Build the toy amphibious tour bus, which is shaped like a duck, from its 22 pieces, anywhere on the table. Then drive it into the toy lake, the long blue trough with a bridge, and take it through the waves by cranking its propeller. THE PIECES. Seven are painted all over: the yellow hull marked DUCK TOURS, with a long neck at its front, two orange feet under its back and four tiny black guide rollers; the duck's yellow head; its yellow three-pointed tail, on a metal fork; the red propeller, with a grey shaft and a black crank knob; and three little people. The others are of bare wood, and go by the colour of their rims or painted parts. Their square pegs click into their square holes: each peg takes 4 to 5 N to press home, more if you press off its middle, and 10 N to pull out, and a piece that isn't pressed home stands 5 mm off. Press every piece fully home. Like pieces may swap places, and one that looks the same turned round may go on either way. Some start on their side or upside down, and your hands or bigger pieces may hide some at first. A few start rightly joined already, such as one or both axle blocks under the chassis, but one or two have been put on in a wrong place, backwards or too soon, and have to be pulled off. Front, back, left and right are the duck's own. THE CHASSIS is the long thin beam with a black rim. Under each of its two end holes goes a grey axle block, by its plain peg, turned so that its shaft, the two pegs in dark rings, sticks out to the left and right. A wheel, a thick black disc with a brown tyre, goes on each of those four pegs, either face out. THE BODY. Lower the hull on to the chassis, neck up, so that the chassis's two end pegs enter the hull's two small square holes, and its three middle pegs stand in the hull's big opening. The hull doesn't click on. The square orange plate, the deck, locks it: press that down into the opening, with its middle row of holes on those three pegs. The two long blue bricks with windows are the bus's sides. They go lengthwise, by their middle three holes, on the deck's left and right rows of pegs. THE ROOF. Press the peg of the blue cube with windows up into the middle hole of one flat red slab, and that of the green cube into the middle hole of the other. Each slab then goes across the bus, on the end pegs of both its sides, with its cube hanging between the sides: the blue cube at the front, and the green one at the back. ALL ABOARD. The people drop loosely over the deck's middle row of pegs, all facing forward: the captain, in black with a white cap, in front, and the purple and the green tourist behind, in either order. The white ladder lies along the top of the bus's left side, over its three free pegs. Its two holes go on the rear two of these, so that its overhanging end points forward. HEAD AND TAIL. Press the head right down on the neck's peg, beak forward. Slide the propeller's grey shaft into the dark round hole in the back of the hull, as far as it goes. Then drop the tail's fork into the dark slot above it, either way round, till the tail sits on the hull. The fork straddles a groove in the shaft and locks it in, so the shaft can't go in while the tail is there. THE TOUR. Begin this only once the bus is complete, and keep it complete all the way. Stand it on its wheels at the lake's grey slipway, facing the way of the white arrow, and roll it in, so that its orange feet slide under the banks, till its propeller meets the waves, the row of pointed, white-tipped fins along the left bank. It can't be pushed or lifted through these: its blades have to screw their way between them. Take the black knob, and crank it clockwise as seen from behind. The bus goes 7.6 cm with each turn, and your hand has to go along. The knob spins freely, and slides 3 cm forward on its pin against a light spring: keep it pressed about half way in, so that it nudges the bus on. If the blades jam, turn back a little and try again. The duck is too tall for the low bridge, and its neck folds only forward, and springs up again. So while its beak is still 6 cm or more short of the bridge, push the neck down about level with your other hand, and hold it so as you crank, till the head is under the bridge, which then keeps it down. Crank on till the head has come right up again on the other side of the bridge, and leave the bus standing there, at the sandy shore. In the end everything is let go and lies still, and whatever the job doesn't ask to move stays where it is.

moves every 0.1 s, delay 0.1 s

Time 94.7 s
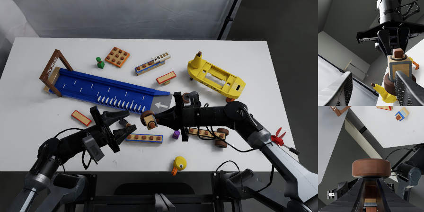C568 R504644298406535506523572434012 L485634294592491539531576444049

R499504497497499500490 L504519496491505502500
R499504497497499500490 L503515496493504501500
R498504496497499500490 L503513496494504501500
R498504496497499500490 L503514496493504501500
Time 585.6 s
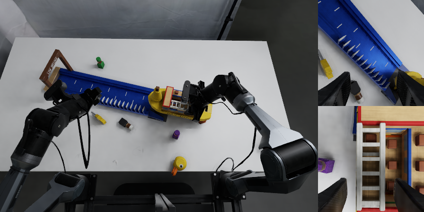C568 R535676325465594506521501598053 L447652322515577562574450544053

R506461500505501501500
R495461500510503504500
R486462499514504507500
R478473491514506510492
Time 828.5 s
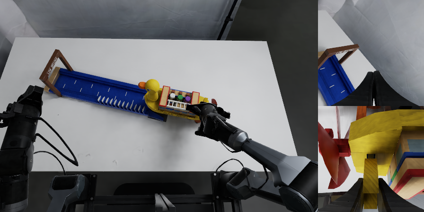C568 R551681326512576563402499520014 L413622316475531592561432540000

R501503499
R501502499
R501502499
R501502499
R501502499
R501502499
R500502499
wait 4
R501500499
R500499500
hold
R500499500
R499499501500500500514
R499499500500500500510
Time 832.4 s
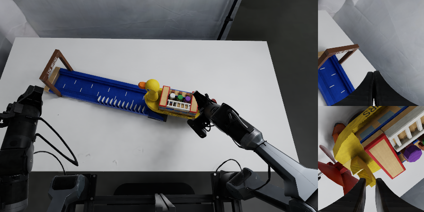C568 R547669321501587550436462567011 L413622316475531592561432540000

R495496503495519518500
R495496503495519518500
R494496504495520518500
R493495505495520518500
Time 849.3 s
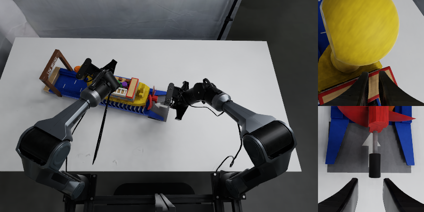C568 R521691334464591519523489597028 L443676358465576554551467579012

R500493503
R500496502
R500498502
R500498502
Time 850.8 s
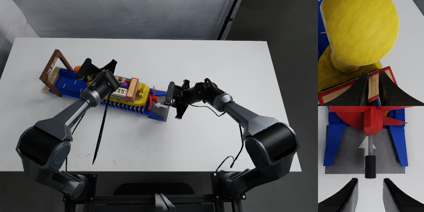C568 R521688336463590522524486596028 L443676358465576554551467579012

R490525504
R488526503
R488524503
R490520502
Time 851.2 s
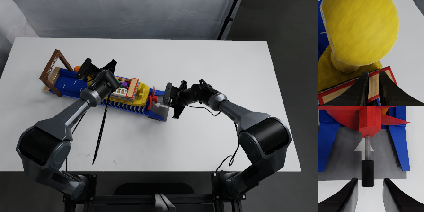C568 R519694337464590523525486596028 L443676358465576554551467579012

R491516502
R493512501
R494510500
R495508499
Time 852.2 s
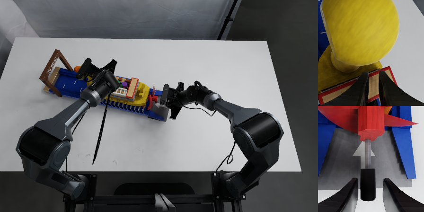C568 R517699338463590523525486596028 L443676358465576554551467579012

R497503498499498500472
R498502499499499500485
R499502499499499500485
R499502498499499500485
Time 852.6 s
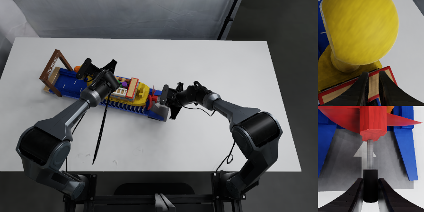C568 R516699338463590523524486596016 L443676358465576554551467579012

R499502498
R499502498
R497502499
R495502499
R491501500
R487501500
R485501499
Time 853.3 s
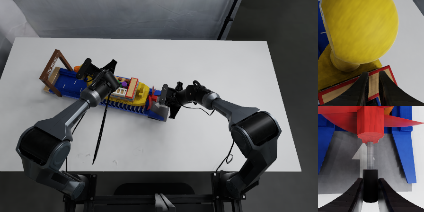C568 R515699339463590523524485596016 L443676358465576554551467579012

R486501498
R488501498
R489501498
R489501498
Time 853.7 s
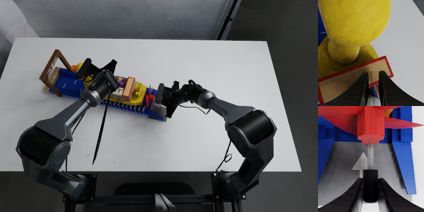C568 R511699340463590523523485596016 L443676358465576554551467579012

R490501498
R491501498
R492501497
R494501497
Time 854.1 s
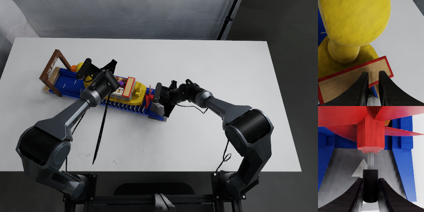C568 R509699341463590523523485596016 L443676358465576554551467579012

R496501497
R496501496
R496501496
R497502496
R496502496
R497502496
R497501496
R497501497
R497502496
R497501496
R497501496
R497501496
R497501497
R496502497
R497501497
R497501497
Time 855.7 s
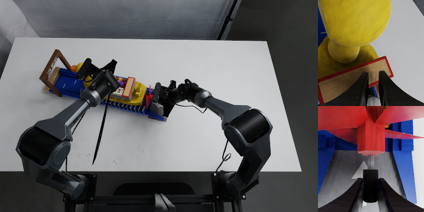C568 R509699341463590523523485596016 L443676358465576554551467579012

R498501497
R498501497
R497501497
R498501497
R498501497
R497501497
R497501497
R498501497
R498501497 L489500503
R498501497 L479500505499499500500
R498501497 L477500505
R498501497 L483500503
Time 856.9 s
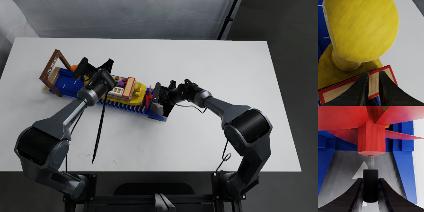C568 R509699341463590522523485596016 L439675359463576553550468580012

R498501497 L492500501
R498501497 L496500501
R499501498 L494499502
L491497502
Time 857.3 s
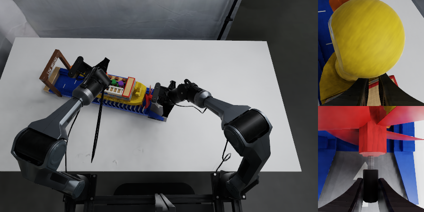C568 R508699340463590522523486596016 L436675360464576553551468580012

L488497503
L486496504
L483497504
L481497505
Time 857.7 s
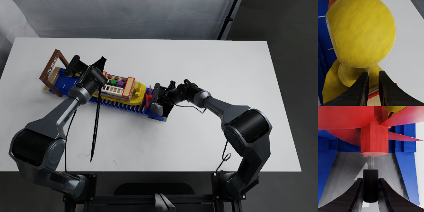C568 R508699340463590522523486596016 L432674360464577553551468580012

L481500505
L481502506
L483505505
L484507505
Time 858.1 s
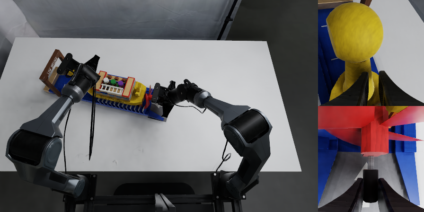C568 R508699340463590522523486596016 L426674362464577553550468580012

L486509504
L487510504
L489512503
L491513503
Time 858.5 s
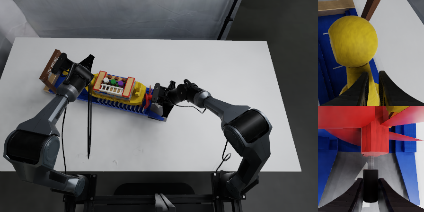C568 R508699340463590522523486596016 L421675363464576554550467580012

L494512502
L495513502
L495514502
L496513502
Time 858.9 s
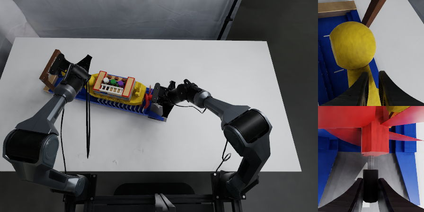C568 R508699340463590522523486596016 L418676363464576554549466580012

L497513502
L497513502
L498512501
L499510501
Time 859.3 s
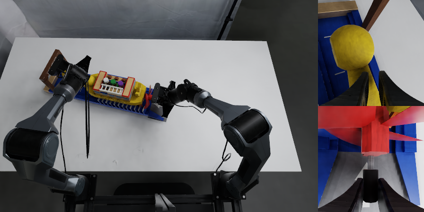C568 R508699340463590522523486596016 L417678364464576554550467580012

L500509501
L500509501
L500508501
L500508501
L500508501
L500508501
L500508501
L501507501
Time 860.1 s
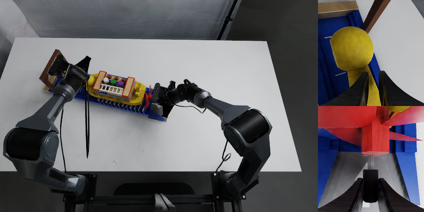C568 R508699340463590522523486596016 L417679364464577554550467580012

L502504500
L502502500
hold
hold
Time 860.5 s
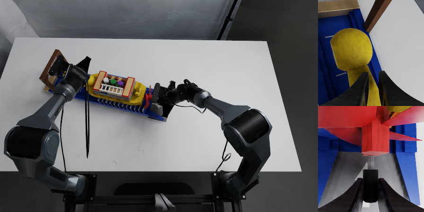C568 R508699340463590522523486596016 L416680364464577553550468581012

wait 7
R499501492498499500490 L500501500
R498502484496499500490 L499501500
R495500483497499500490 L497500501
R493497484499499500490 L495500501
R491493487500499501490 L494500501
R490491490502499501490 L494499502
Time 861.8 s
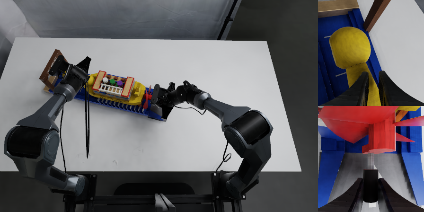C568 R507699338463590521524488596016 L416680364465577553550468580012

R489487492503499501490 L492500501
R488484495504499501490 L491499501
R488481498505499501490 L491498502
R488479500506499502490 L492498502
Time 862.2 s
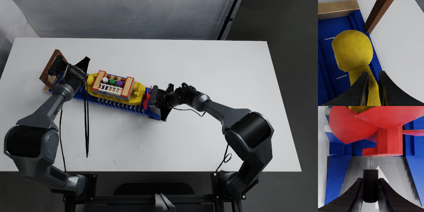C568 R506698336463590521525487596016 L415681364465577553551468580012

R488476503506499502490 L492498502
R488474506507499502490 L493497503
R488472509507499503490 L494497503
R490470511507500503490 L494496503
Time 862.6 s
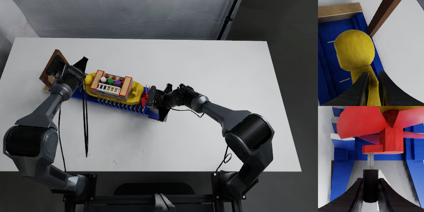C568 R504696335464590523524486596016 L413681364464577552551469580012

R490470514507500503490 L493496504
R490469517508500503490 L493496504
R492470520508501504490 L493495504
R493472522508502504490 L493495505
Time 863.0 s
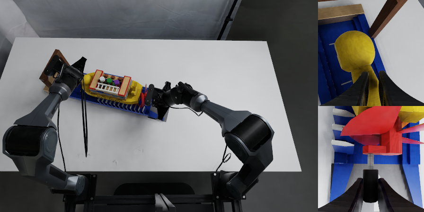C568 R502693336464591523523485596016 L411682365464578552550469581012

R495474524508502503490 L493495505
R496477525508502502490 L493495505
R497482525507502502490 L494495505
R499487524505502501490 L494494505
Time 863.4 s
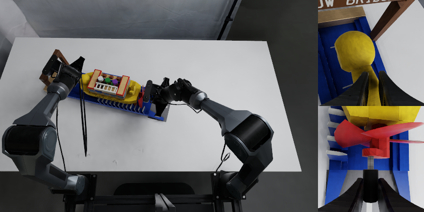C568 R501689339464590525523482596016 L409682365464578552550469581012

R499492522504501501490 L494494505
R499496519503501500490 L494494505
R497498515 L494495505
R496499512502499500490 L493495505
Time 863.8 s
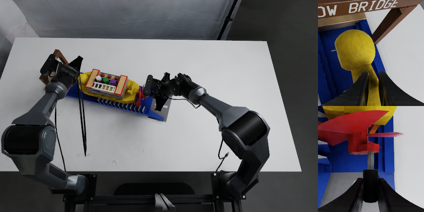C568 R501689345465589528524480595016 L407681365464578552550469581012

R497501510501499500490 L493495504
R497503509 L494495505
R495504507500499499490 L494495505
R494505506 L494495505
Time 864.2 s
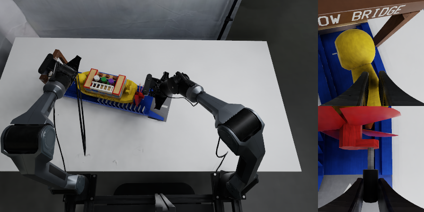C568 R501692347466590527524481595016 L405681366464578552550469581012

R492505504 L494495505
R491504502501499500490 L494495505
R489503502 L494495505
R489504501501499501490 L495496505
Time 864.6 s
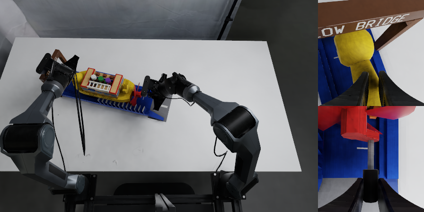C568 R499696347467591524523483596016 L403681366464578552550469581012

R491505500 L495496505
R492506499501499500490 L495496504
R492507498 L494496505
R492508497 L494495505
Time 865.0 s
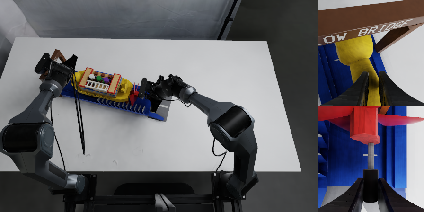C568 R496698345466591524522483596016 L402682367464578552550469581012

R492508496 L494495505
R493508494 L494494505
R495507495 L495494505
R496506494501498499490 L495494505
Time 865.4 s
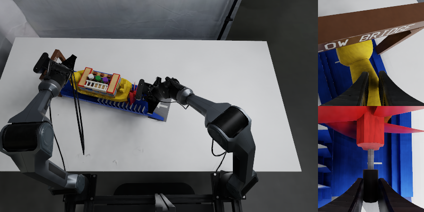C568 R493699345465590525524483596016 L401682367465578551550469581012

R495506493502498499490 L495494505
R495506492 L495494505
R495505492 L495494504
R495504492 L496494504
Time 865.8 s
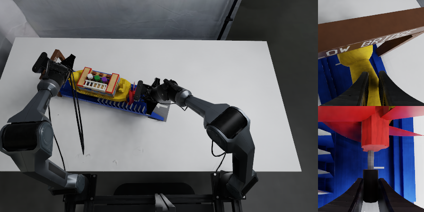C568 R491699344464590526524482595016 L400682367465578551550469581012

R497504492 L496494504
R498504493 L497494504
R498504493 L497495504
R499504494 L498495504
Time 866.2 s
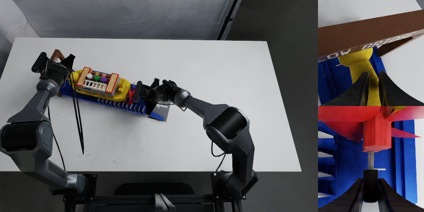C568 R491699344464590527524481595016 L399682367465578552550469581012

R499504494 L498495504
R499504493 L498494504
R499504494 L498494503
R499504494 L498494503
R499504494 L498494503
R499504494 L498494503
R499504494 L498494503
R499504494 L498495503
R499504494 L499496503
R499504494 L499497501
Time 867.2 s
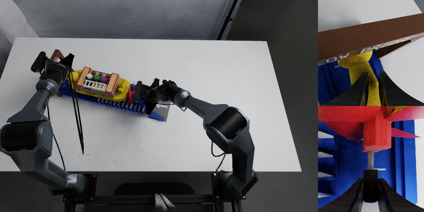C568 R491699344464590527524481595016 L399681368465578552550468581012

R499504494 L500498501
R499504494
R499504494
R499504494
R499504494
R499504494
R499504494
R499504494
R499504494
R495501492502498499490 L504494497500500501500
R491498490503498500490 L507488495501501501500
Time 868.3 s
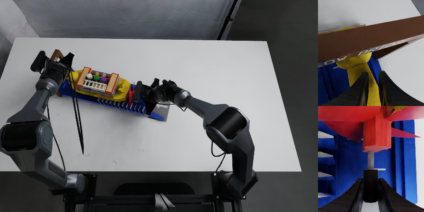C568 R491699344464590527524481595016 L399680369465577553550468580012

R489496489503498500490 L511481489
R487493488503498501490 L516476484
R487489490503498501490 L518474479
R487486492504498501490 L519473476
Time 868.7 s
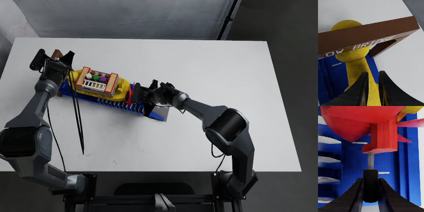C568 R489699342464589529524479595016 L402674367465576555551466579012

R487483494505498502490 L517473475
R486480495505499502490 L515474475
R485477497505499503490 L511480478
R485474499506499503490 L509484482
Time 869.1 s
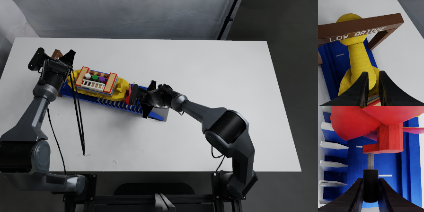C568 R487698340465589530524477594016 L407665361465576555551466579012

R485471501506498504490 L505491488
R486469504506499504490 L503495492
R487468507506499504490 L502497495
R488468510507499504490 L502498496
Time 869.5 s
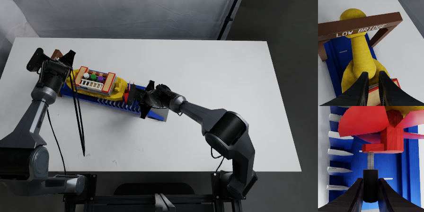C568 R486695340466589531524476594016 L409663358465576554550467580012

R488467513507499504490 L502497496
R488467515507500504490 L502497496
R491469518507501504490 L502497496
R493472521507501504490 L502497496
